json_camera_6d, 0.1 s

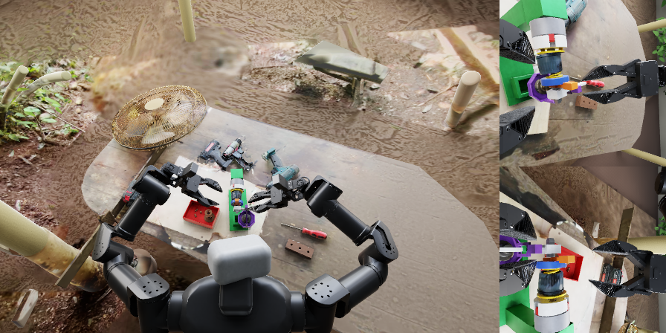R 4 165 1271, -83 32 45, -2 -84 55, 26. L -130 133 1275, 80 44 42, -17 82 -55, 58. Camera 1357, 2 -55 -83
{"right": {"position": [0.004, 0.165, 1.271], "rotation": [-0.551, -0.447, -0.705, -0.021, -0.837, 0.547], "gripper": 0.026}, "left": {"position": [-0.130, 0.133, 1.275], "rotation": [0.581, -0.363, -0.728, -0.170, 0.821, -0.545], "gripper": 0.058}}

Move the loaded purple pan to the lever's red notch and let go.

{"right": {"position": [0.001, 0.168, 1.274], "rotation": [-0.554, -0.445, -0.703, -0.022, -0.837, 0.547], "gripper": 0.027}, "left": {"position": [-0.130, 0.133, 1.275], "rotation": [0.581, -0.364, -0.728, -0.170, 0.821, -0.545], "gripper": 0.059}}
